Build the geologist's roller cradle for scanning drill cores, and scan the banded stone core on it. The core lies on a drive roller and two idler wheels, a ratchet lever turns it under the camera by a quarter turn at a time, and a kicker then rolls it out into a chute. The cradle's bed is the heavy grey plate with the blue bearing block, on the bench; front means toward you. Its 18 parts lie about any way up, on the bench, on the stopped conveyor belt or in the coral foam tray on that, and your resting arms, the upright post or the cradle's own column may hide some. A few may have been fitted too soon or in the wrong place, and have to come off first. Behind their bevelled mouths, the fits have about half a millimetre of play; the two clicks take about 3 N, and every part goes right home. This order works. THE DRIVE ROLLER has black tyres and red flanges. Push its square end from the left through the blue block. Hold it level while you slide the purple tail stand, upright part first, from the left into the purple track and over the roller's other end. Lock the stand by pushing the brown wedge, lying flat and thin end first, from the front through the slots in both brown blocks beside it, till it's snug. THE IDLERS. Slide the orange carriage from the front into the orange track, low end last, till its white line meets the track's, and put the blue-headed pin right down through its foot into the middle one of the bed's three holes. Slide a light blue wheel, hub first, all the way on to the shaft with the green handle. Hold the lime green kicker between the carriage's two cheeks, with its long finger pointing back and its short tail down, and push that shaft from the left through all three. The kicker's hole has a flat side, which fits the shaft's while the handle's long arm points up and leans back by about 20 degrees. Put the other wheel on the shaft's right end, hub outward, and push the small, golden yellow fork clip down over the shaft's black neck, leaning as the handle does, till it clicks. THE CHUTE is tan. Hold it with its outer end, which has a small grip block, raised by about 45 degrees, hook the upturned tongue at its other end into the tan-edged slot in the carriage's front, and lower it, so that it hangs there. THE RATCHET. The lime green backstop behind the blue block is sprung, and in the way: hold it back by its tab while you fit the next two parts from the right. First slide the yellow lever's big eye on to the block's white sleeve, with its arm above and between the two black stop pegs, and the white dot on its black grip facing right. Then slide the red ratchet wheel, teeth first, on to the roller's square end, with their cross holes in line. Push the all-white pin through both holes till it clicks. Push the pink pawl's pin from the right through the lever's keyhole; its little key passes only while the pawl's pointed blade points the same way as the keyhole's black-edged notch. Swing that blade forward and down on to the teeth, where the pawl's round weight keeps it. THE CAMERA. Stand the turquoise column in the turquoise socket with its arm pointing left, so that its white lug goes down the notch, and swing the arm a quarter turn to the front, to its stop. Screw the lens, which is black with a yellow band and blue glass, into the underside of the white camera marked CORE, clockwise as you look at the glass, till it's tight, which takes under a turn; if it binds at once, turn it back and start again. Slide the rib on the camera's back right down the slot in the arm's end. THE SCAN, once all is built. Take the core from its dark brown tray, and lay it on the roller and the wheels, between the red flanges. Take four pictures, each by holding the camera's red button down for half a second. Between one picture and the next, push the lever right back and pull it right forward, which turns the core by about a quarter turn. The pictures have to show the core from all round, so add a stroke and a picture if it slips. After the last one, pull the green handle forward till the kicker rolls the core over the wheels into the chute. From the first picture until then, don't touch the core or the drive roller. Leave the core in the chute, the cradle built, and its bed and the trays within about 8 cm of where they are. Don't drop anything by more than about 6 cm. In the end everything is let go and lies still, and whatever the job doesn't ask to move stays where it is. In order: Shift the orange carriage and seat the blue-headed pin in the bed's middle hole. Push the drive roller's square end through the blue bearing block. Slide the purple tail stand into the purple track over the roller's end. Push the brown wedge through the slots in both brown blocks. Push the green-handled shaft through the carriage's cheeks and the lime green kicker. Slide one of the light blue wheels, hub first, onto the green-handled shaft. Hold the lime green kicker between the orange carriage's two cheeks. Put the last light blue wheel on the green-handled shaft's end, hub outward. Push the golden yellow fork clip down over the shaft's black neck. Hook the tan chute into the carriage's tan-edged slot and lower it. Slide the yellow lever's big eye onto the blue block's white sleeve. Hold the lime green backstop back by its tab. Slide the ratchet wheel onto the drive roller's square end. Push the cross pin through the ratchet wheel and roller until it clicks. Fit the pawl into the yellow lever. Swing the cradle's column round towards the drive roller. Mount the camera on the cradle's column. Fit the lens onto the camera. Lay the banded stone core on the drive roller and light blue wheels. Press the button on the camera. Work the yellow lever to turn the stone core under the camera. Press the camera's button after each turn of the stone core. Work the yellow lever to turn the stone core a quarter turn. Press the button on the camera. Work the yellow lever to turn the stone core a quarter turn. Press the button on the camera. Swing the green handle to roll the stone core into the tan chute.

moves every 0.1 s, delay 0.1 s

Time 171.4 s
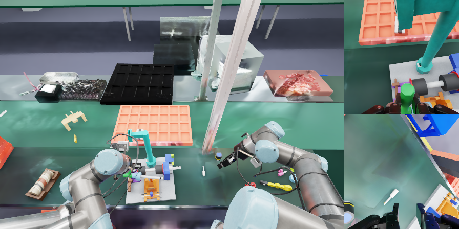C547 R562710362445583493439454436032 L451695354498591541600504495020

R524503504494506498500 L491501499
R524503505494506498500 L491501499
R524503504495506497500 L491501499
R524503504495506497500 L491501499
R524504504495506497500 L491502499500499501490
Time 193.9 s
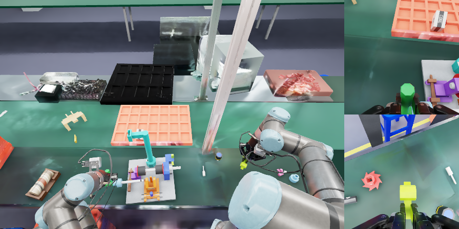C547 R591710369480597489410487543012 L424710348496586550599498511020

R475494498502497500490
R475494498502497500490
R475494498
R480495499
R480496499501498500490
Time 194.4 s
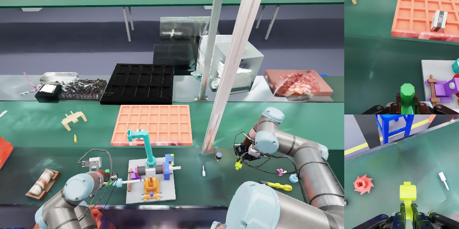C547 R584709368481598490409486540012 L424710348496586550599498511020

R479496499
R477496499502498501490
R476496499502498501490
R475495498502497501490
R475495498502497500490
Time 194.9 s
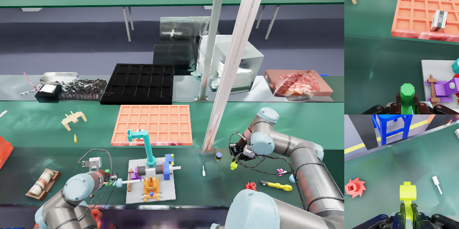C547 R578708367480598491409485538012 L424710348496586550599498511020

R475495498502497500490
R475495498502497500490
R480496499
R480496499
R479497499502498500490
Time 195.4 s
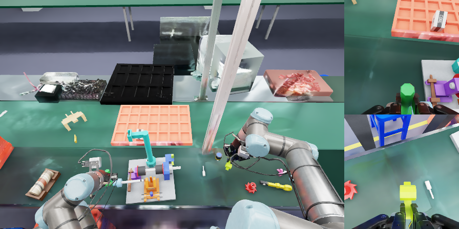C547 R571707366480598492408484536012 L424710348496586550599498511020

R477497498
R476497498502498500490
R475497498502497500490
R475496498502497500490
R474496498502497500490
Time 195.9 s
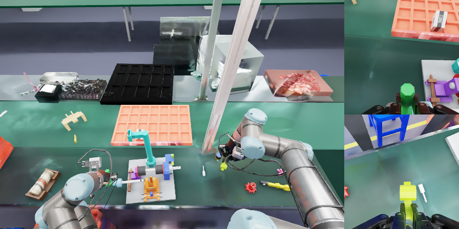C547 R565706366480598493407484533012 L424710348496586550599498511020

R474496498502497500490
R480497499
R480497499
R479498499501498501490
R477498498501498501490
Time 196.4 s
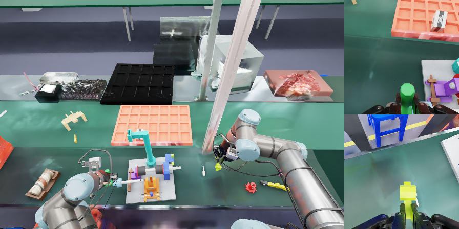C547 R558706365480598494406483531012 L424710348496586550599498511020

R476498498502497501490
R475497498502497500490
R475497498502497500490
R474497498502497500490
R474497498502497500490
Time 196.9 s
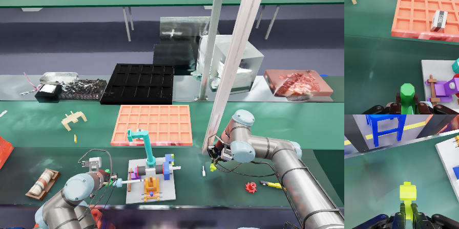C547 R551705364480598495406482528012 L424710348496586550599498511020

R479498498
R480498498
R479499498502497500490
R478499498502497500490
R476499498502497500490
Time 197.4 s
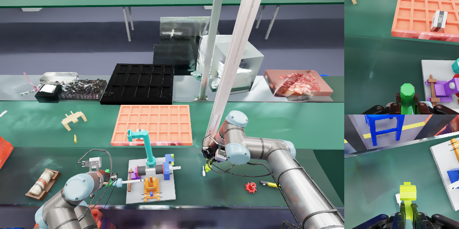C547 R545705363480598496405482525012 L424710348496586550599498511020

R475499498502497500490
R474498498502497501490
R474499498502497501490
R474499498502497501490
R480499498
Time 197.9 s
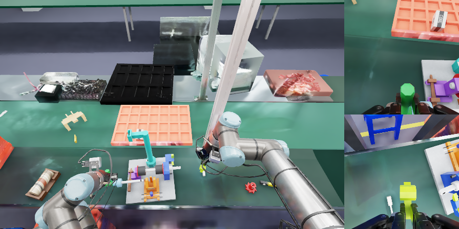C547 R537705362479598498404480522012 L424710348496586550599498511020

R480499498501497500490
R479500498501497500490
R477500498501497500490
R476500499502497500490
R475499499502497500490
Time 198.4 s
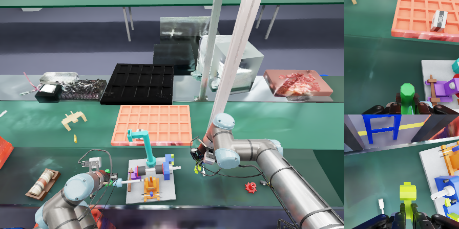C547 R531705361479598498404480519012 L424710348496586550599498511020

R475499499502497500490
R474499499502497500490
R474499499502497500490
R479499499502497500490
R480499499502497500490
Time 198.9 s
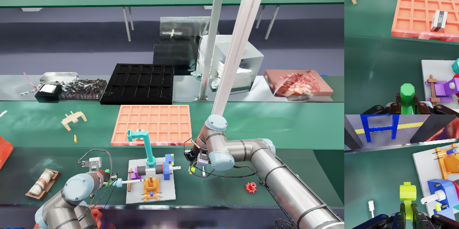C547 R523705361479598499403480516012 L424710348496586550599498511020

R479499499502497500490
R478499499502497500490
R476500499502497500490
R475500499502497500490
R475500499502497500490
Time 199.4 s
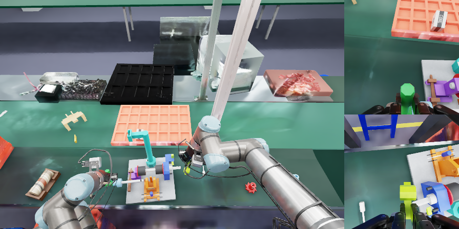C547 R518705360479598500403479513012 L424710348496586550599498511020

R474500499502496500490
R474499499502496500490
R480499499501497500490
R480499499502497500490
R479499499502497500490
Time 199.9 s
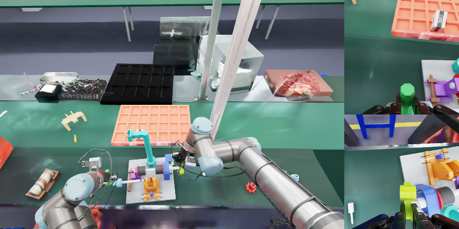C547 R511706359479598501403479509012 L424710348496586550599498511020

R477499499502497500490
R476500499502497500490
R475500499502497500490
R475500499502497500490
R474500499502497500490
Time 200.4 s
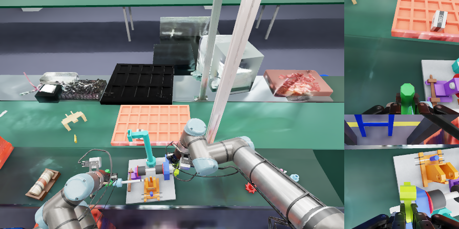C547 R504706359479598502402479506012 L424710348496586550599498511020

R474499498502497500490
R479499499501497500490
R479499499502497500490
R479499499502497500490
R477500499502497500490
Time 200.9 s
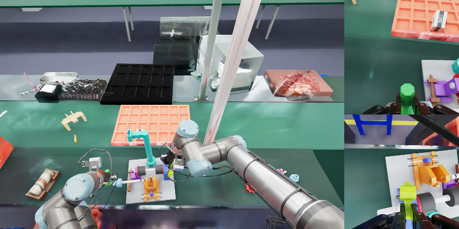C547 R498706358479598503402479503012 L424710348496586550599498511020

R476500499502497500490
R475500498502497500490
R475500498502497500490
R474499498502497500490
R474499498502497500490
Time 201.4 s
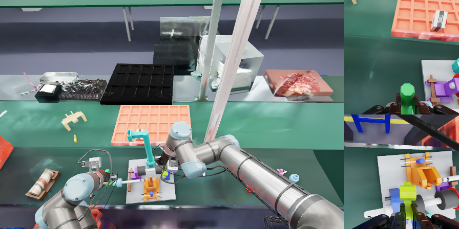C547 R490707357479598504402479499012 L424710348496586550599498511020

R479499499501497500490
R479500499502497500490
R479500499502497500490
R478501499502497500490
R477501499502497500490
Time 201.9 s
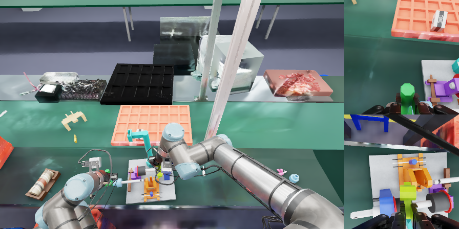C547 R484707356479598505402479496012 L424710348496586550599498511020

R478501499502497500490
R479501499501497500490
R480501499
R482501499501498500490
R483500499
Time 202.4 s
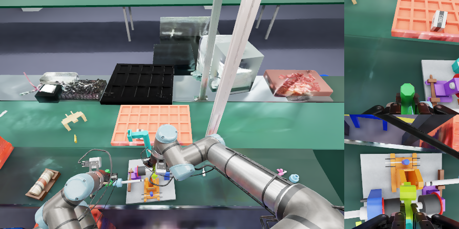C547 R478708356479598505402479493012 L424710348496586550599498511020

R485500499502498500490
R488502499
R491504500
R494505500
R496506500
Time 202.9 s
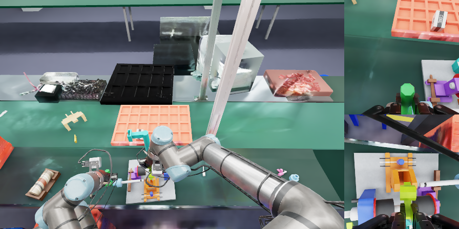C547 R475709355479597507403479491012 L424710348496586550599498511020

R497506500
R498507499
R498506499
R498506499
R498505499
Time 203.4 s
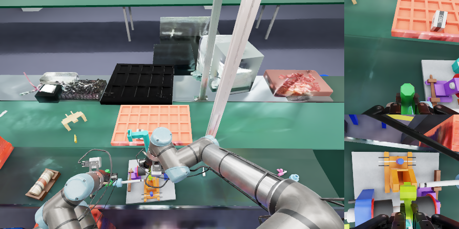C547 R474711355479597507403479491012 L424710348496586550599498511020

R498505499
R498504499
R498504499
R498504499
R498504499
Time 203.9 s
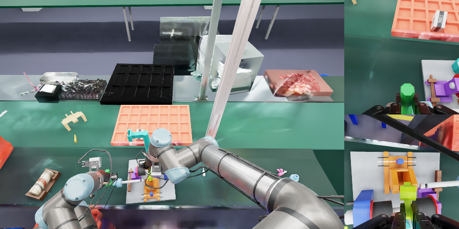C547 R474712355479597507403479491012 L424710348496586550599498511020

R498504500
R499504500
R499504500
R499504499
R499503499
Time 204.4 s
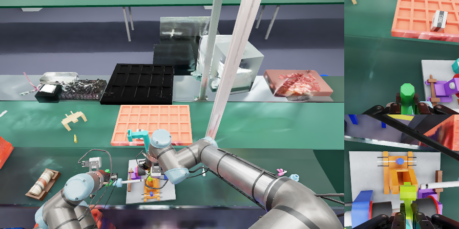C547 R474713355479597507403479491012 L424710348496586550599498511020

R499502499
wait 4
R499501500
R499502500
R499504500
R499505500
R499505500
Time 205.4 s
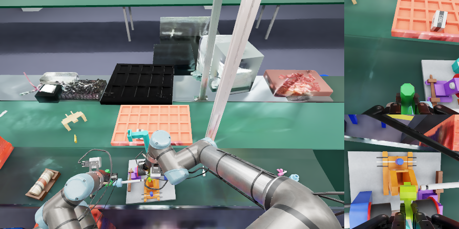C547 R473714355479597507403479491012 L424710348496586550599498511020

R499505500
R500504500
R500504500
R501503500
R502503500
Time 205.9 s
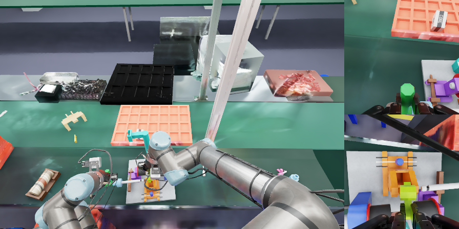C547 R473716355479597507403479491012 L424710348496586550599498511020

R502502500
R503501500
R503501500501499499490
R503500501
R502500501501499496490
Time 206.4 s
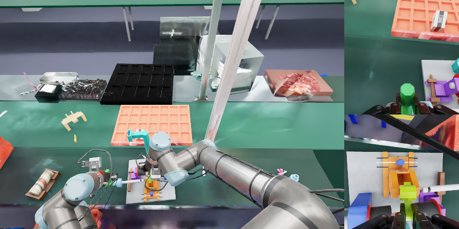C547 R474716355479598507403480490012 L424710348496586550599498511020

R501500501501500495490
R500500500500500493490
R500501501500500492490
R500501501500500492490
R499502501500500492490
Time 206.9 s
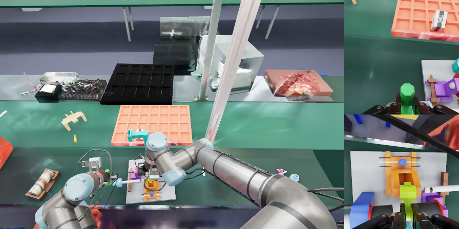C547 R474716355485599508402486490012 L424710348496586550599498511020

R499502501501500492490
R499502500501500491490
R499502500501500491490
R499503500501500491490
R499502500500500493490
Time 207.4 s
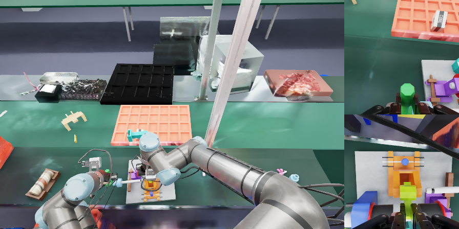C547 R473717355494599509401495490012 L424710348496586550599498511020

R499501501500500496490
R500501501
hold
hold
hold
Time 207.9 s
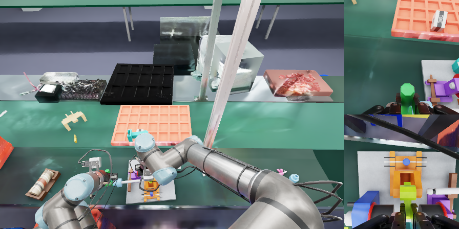C547 R473718355497600509401498490012 L424710348496586550599498511020

hold
R500501500
R499503500
R499503500
R499504500500500499490
R499504499
R499504499
R499504499
R499504500
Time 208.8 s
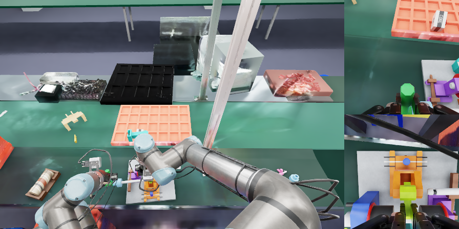C547 R473719355498600509401499490012 L424710348496586550599498511020

R499504500
R499504500
R499504499
R499504499501500499490
R500504499
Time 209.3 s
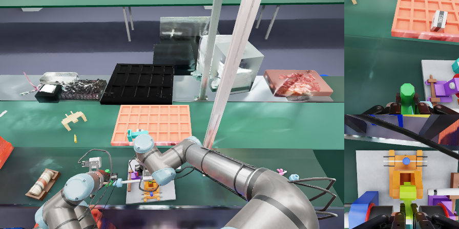C547 R473720355498600509401499490012 L424710348496586550599498511020

R500504499
R500504499
R500504499
R499505499
R499504499
